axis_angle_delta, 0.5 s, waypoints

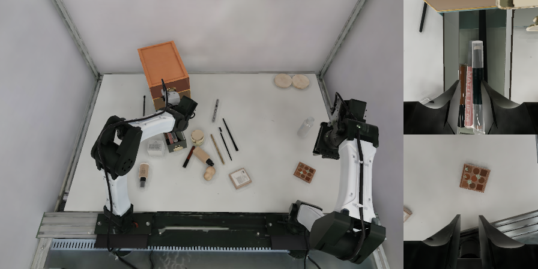R 202 -374 196, 40 -14 -91, -33 -94 0, 23. L 398 169 58, 62 38 -69, 34 -92 -20, 26. Camera -171 12 940, 51 2 -86, 1 -100 -1

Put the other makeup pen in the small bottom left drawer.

right position: 0.0 0.0 0.0; rotation: -0.40 -0.91 -0.09 0.1
left position: -1.0 -0.1 4.2; rotation: 0.55 0.83 0.06 5.4; gripper: 2.5
